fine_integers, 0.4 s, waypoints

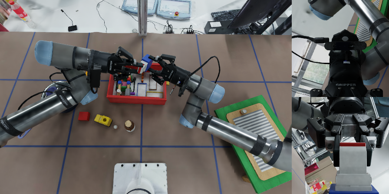R 532 -41 297, 43 90 9, 41 -28 87, 50. L 481 2 334, 2 -95 -31, -40 28 -87, 28. Camera 188 -20 788, 36 -1 -93, 0 -100 1
53153,-4076,29685,-9642,-18541,-22855,4989,48068,155,33393,5023,-23243,16946,2826

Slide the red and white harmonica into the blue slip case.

53177,-4099,29691,-9640,-18527,-22865,1031,48102,970,33696,5028,-23248,16961,4117
